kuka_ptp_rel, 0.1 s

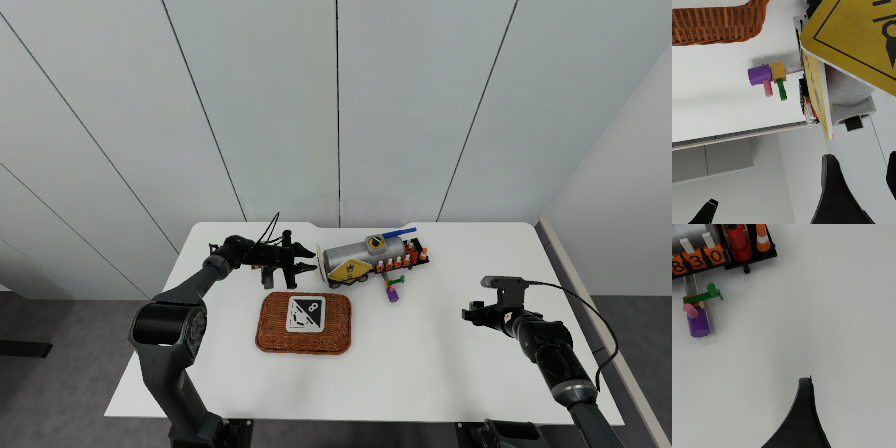R joints -3 54 -36 -5 36 1, 257 -323 246, 62 -1 -78, -4 -100 -2, 60. L joints -5 107 -71 -64 52 -63, 405 112 219, 24 -77 -59, 97 17 17, 31. Camera -60 24 955, 63 2 -77, 1 -100 -2

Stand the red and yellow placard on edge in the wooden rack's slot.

R: PTP_REL {A1 0.12, A2 0.02, A3 0.04, A4 0.01, A5 -0.19, A6 0.09}
R: GRIP(60.2)
L: PTP_REL {A1 -1.58, A2 1.86, A3 -1.12, A4 -1.50, A5 -1.03, A6 -0.54}
L: GRIP(29.7)
